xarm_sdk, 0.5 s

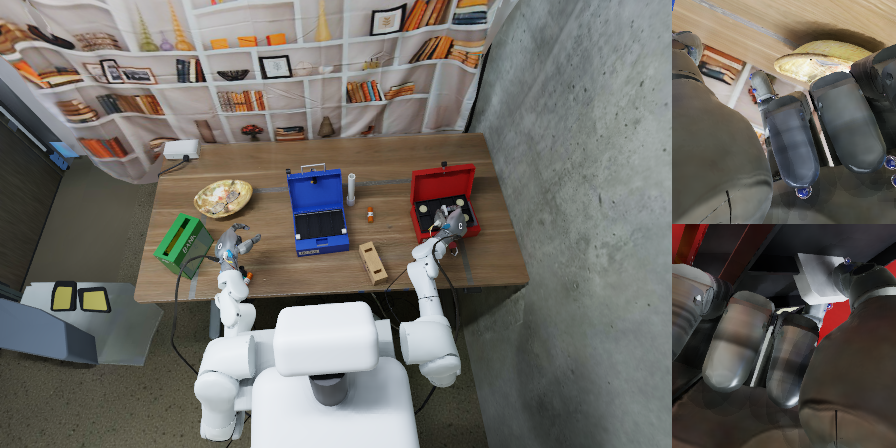R 554 -469 101, 73 3 -68, -6 100 -2, 8, tips -50 -152 231, -49 -165 230, -27 -142 136, -6 -143 132, 16 -145 129. L 478 246 165, 51 -52 -68, 64 76 -10, 42, tips -52 143 228, -51 196 229, -21 153 127, 0 156 123, 20 157 118. Camera -143 -14 1345, 47 -3 -88, -8 -100 -1
right.set_servo_cartesian([554.4, -469.3, 100.9, -178.6, 47.0, -175.7])
right.set_gripper_position(70)
right.move_thumb(-49.6, -151.9, 231.1)
right.move_index(-49.5, -165.4, 230.1)
right.move_middle(-26.7, -141.9, 136.5)
right.move_ring(-5.7, -143.5, 132.2)
right.move_little(15.8, -145.2, 128.5)
left.set_servo_cartesian([477.7, 246.4, 164.6, -171.3, 46.3, 146.2])
left.set_gripper_position(379)
left.move_thumb(-51.9, 143.0, 227.8)
left.move_index(-50.6, 196.0, 228.6)
left.move_middle(-21.4, 153.1, 127.5)
left.move_ring(-0.4, 155.9, 123.1)
left.move_little(20.2, 157.3, 118.2)

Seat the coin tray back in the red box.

right.set_servo_cartesian([554.8, -472.4, 83.3, -178.6, 47.1, -175.9])
right.set_gripper_position(0)
right.move_thumb(-49.8, -151.5, 231.3)
right.move_index(-49.5, -165.5, 230.1)
right.move_middle(-26.6, -141.9, 136.5)
left.set_servo_cartesian([473.5, 195.7, 118.6, -171.3, 51.0, 130.1])
left.set_gripper_position(404)
left.move_thumb(-51.7, 143.6, 227.7)
left.move_index(-50.3, 195.2, 228.5)
